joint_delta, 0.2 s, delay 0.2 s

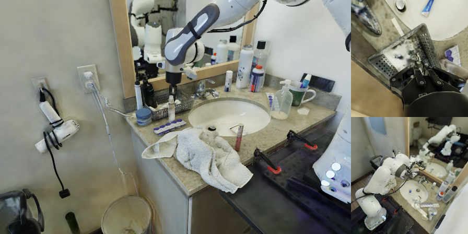R joints -3 48 16 -91 -8 137 -45, 673 150 34, -3 10 -99, -85 52 8, 17. Camera -99 622 503, 72 -46 -51, -54 -84 -1

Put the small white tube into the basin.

R453338518332541513495483
